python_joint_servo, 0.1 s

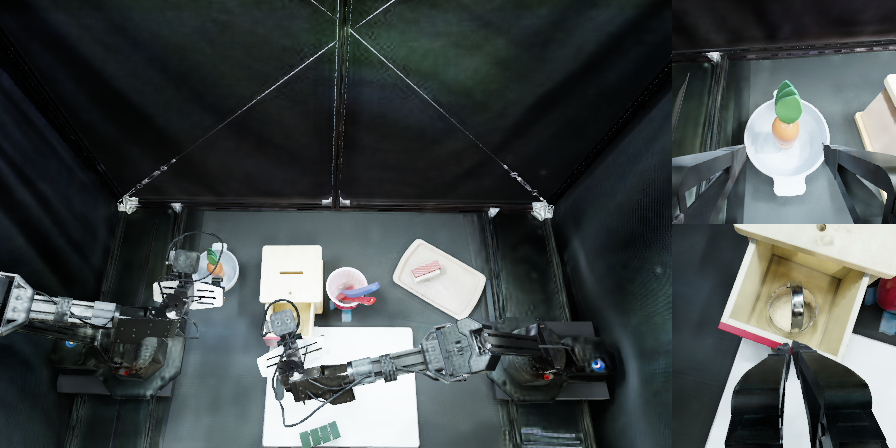R joints 10 43 -34 -39 80 89, 24 103 115, 59 16 -79, 32 -95 5, 0. L joints 2 -33 63 -129 -67 72, 163 318 135, 71 -5 -70, -7 -100 0, 63. Camera -218 20 1235, 43 -2 -90, 1 -100 2
right.servo_j([0.173, 0.745, -0.591, -0.689, 1.399, 1.558])
right.gripper.move(0.000)
left.servo_j([0.037, -0.584, 1.101, -2.244, -1.172, 1.249])
left.gripper.move(0.063)

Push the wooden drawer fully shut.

right.servo_j([0.247, 0.778, -0.602, -0.742, 1.407, 1.646])
